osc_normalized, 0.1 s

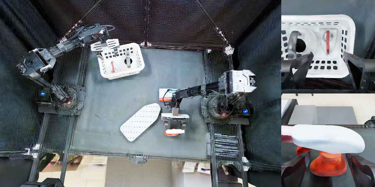R -170 -183 73, -84 0 -54, 0 100 0, 61. L 231 212 181, -5 -4 -100, -29 96 -3, 61. Camera -266 -4 1051, 31 2 -95, 6 -100 0

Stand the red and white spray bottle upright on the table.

[0.028, -0.003, 0.016, 0.000, 0.000, 0.000, -1.00, 0.000, 0.000, 0.000, 0.000, 0.000, 0.000, -1.00]
